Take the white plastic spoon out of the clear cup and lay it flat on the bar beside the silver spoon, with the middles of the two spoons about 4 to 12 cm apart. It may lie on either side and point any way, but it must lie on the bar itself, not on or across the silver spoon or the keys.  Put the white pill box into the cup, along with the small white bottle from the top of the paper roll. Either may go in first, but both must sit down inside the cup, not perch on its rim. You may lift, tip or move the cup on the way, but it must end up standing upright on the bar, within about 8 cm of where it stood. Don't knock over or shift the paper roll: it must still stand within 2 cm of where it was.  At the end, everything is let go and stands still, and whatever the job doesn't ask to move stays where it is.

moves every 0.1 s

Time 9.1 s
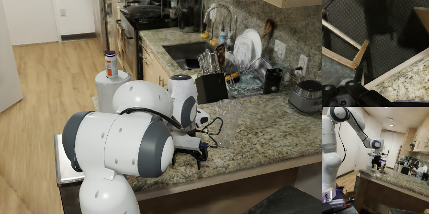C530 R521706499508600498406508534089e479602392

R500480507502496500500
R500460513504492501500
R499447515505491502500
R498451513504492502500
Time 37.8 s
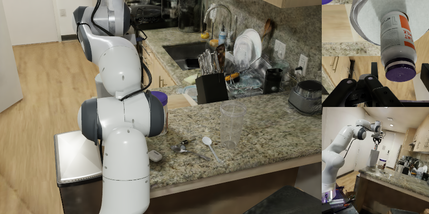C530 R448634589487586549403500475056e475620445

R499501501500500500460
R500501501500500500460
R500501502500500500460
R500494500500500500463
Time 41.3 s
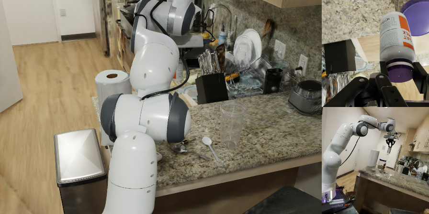C530 R515632578498588547400500496037e490614436

R530508496500503501490
R531508495499502500490
R530508496499502501490
R531508496500503501490
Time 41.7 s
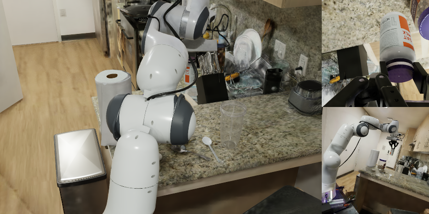C530 R529636576500589546400500501037e494615436

R532508495500503501490
R530508495500502500490
R530508496499502500490
R531508497499503501490
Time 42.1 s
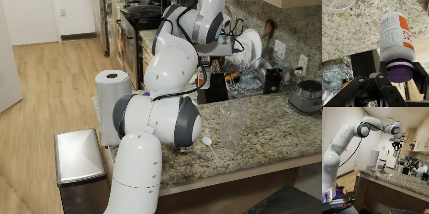C530 R541639574502589546400500504037e497616436

R531507496499503501490
R531507496
R531507495500502500490
R531508496500503501490
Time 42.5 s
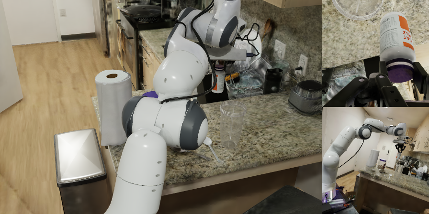C530 R556643572504590544400500509037e502620439

R531507496500503501490
R531507497499503501490
R527511496
R522514497500501500490
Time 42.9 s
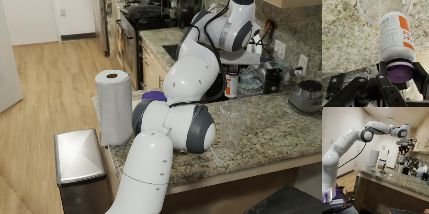C530 R569647570506590543401500513037e507623442

R512522498
R505528499
R500533499
R499532499
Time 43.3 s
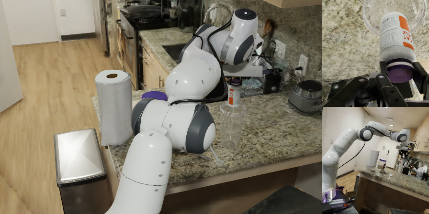C530 R571659570506590543401501514037e506622440

R499532499
R498533499
R499533499
R498533499
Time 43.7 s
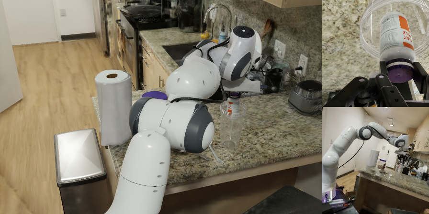C530 R571673570506590543401501513037e505620438

R498531499
R498530499
R499524499
R499519500
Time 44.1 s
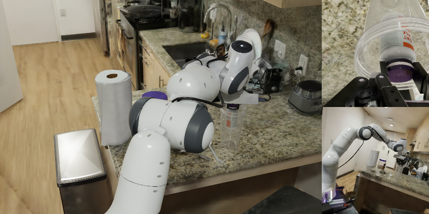C530 R571684570506590543401501513037e505620438

R499514500
R499513500
R500507500
R500502501
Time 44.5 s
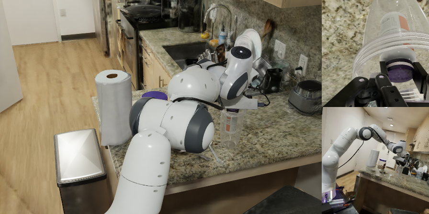C530 R571689570507590543401501513037e505621439

R499499501500501501514
R499499500500501501508
R499500500500500501508
hold
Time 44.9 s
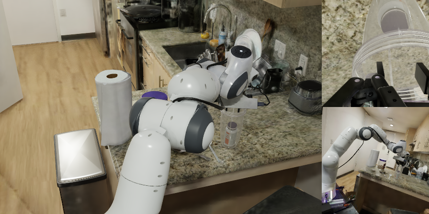C530 R571688570506590543401500514045e505621439

R499480499
R500460499
R496447493
R494451487
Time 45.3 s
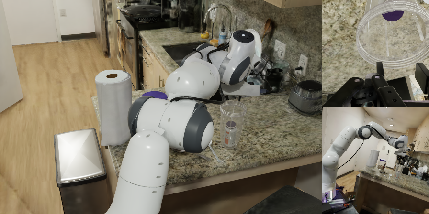C530 R571674569505590544401499513045e505619437

R496475492
R499494497
R502506501
R502502501
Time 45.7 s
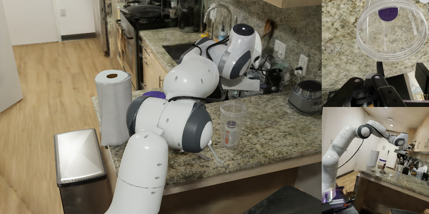C530 R570669568505590544401499514045e504618436

R500498499
R500499498
hold
hold
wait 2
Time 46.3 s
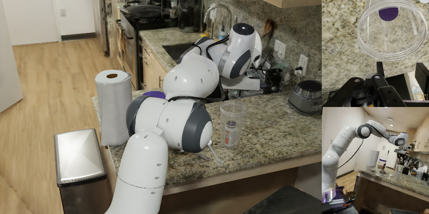C530 R570668567506590543401500514045e503617435

R488502493499497499517
R476504485498493499517
R469505481498491499513
R471505481499491500500
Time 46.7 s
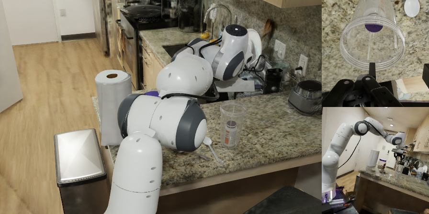C530 R560670561503591541400501504062e499613429

R473507483499491500500
R472506483499491500500
R472505483499491500500
R472506483499491500500
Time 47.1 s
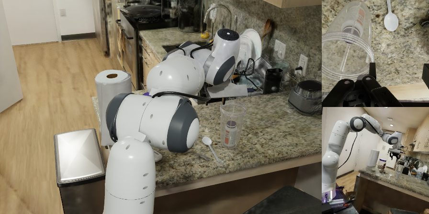C530 R550672555499592539400502492062e494609423

R472511486499491500500
R472514489499491500500
R473517493499490500500
R474518494499490499500
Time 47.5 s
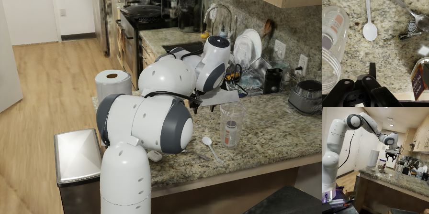C530 R537678549494593536403502477062e490606417

R473519494498490499500
R472519493498491500500
R474518494499491500500
R475518494499490500500
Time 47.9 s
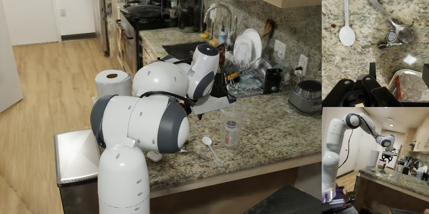C530 R526687546490594531407502463062e487605416

R473519493499490500500
R473518494499490500500
R473518494499490499500
R473518494498491500500
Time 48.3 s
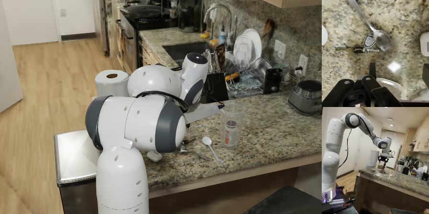C530 R515695543486595527414502450062e485605415

R473518494498491500500
R475518493499490500500
R485510497500494500500
R486508497500496500500
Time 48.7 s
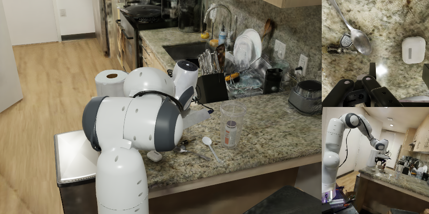C530 R506701541484596523420501440062e484605415

R486509497499495500500
R482512496499494500500
R491506499500496500500
R494504499500497500500
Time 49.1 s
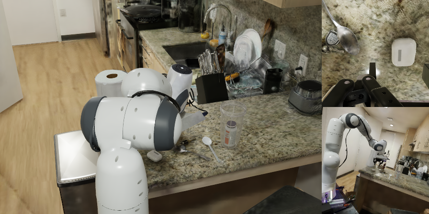C530 R501705539483596521424501435062e483605415

R492505499499497500500
R490506499499497500500
R493505500
R495504500500498500500
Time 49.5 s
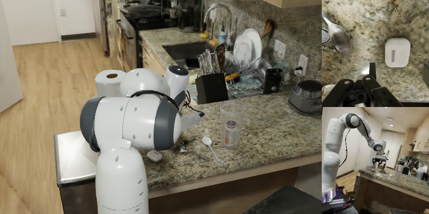C530 R498707538483597519426500433062e483605415

R494505500500497500500
R493504500
R495504501500498500500
R497502501
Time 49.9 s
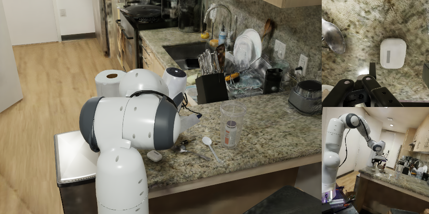C530 R496708537483597518428500431062e483605415

R499501502
hold
hold
hold
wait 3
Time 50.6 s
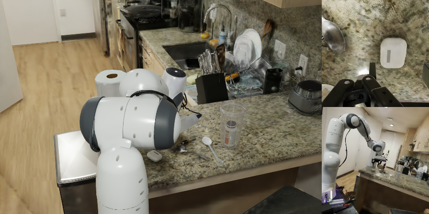C530 R496708538482597518428500430062e483605416

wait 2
R498511503
R495523506
R494530508500499501500
R494527507
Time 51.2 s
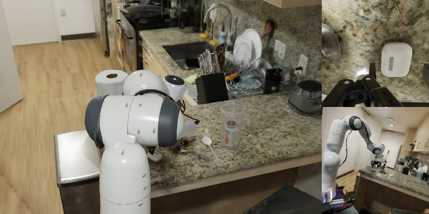C530 R494718540482597518429499430062e485607421

R496519505
R495517504
R495515503
R497514503
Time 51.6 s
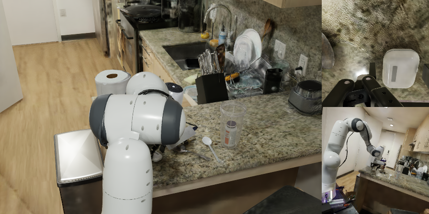C530 R493725542481597518429499429062e486608425

R498507502
R499503501
R499499500500500500460
R499500500500500500460
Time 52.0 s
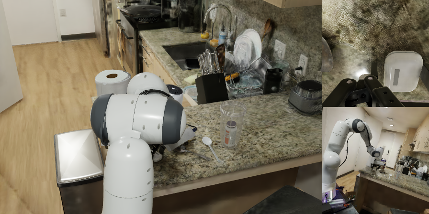C530 R492726542481597518429499430053e486609426

R499500500500500500460
R499500500500500500460
R501489498500500500460
R503478495500500500460
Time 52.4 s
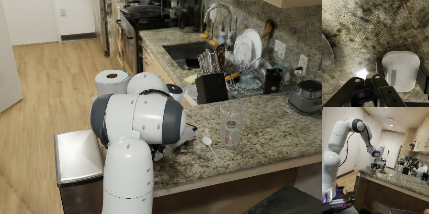C530 R493724542481597518429500429044e486608425

R505470493500500500460
R505471492
R502486496
R500496498
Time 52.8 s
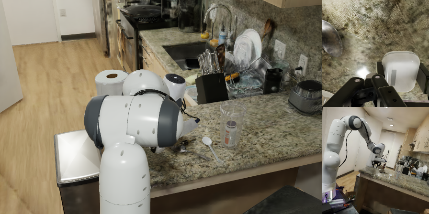C530 R494715540481597518429500430044e484606420

hold
hold
hold
hold
R516485506501503500490
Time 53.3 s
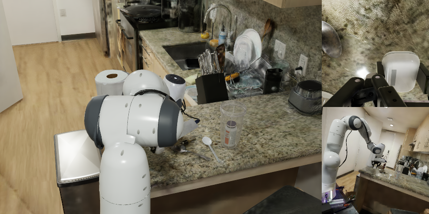C530 R494715540481597518429499429044e484606420

R533471511501507500490
R544462512501508501490
R540464511500507501490
R537467513501507501490
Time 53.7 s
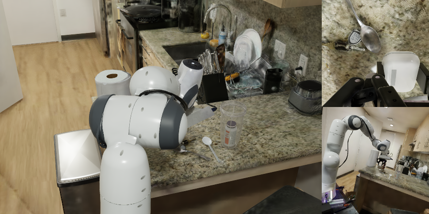C530 R511700546482596523421501438044e487606420

R539467514501507501490
R541467513500508501490
R539466513500508501490
R538466514500507500490
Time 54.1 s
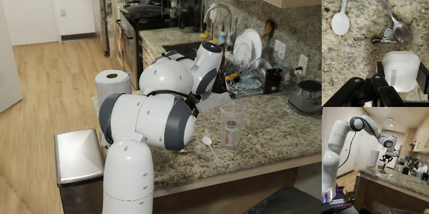C530 R527685552484595527415501448044e492608423

R540467513501507500490
R540467513501508501490
R540468513500508501490
R535476512500506501490
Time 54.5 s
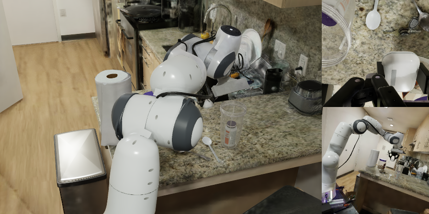C530 R544672557486594531409501457044e497612429

R533484511500506500490
R522493507500504500490
R522496507500504500490
R527499509500506501490
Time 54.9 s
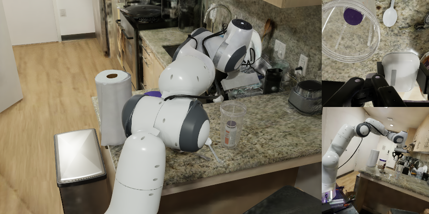C530 R554668561488594533407501464044e503617434

R535502510501507501490
R534503511501506501490
R527504510501505501490
R524506508500505501490
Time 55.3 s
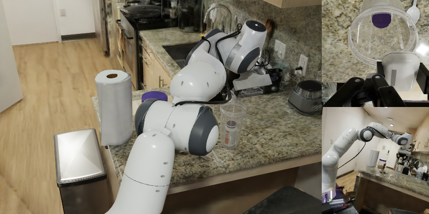C530 R567670565490593536404500472044e509623440

R517517505500503500490
R510523503500502500490
R503529501
R501529500
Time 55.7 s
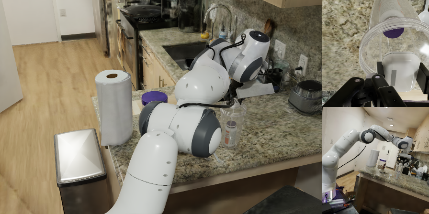C530 R571680567490593536403499474044e511626442

R500524499
R499518499
R500513498
R500512499
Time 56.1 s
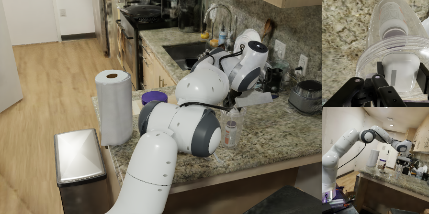C530 R571688566490593536403500474044e511625442

R500506499
R500502500
R500499499500500500514
R500499499500500500509
